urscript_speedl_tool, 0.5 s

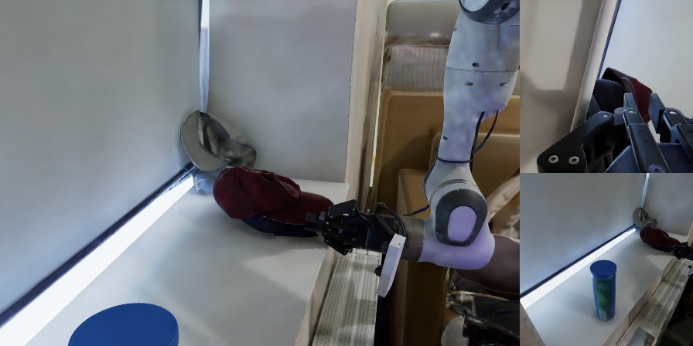R 108 368 829, -98 -9 20, 3 -96 -27, 17. Camera 420, 0 30 95, 100 0 0

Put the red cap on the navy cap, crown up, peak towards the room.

speedl(in_tool([0.001, -0.002, 0.000, 0.13, 0.04, -0.01]), a=5)
rq_move(201)
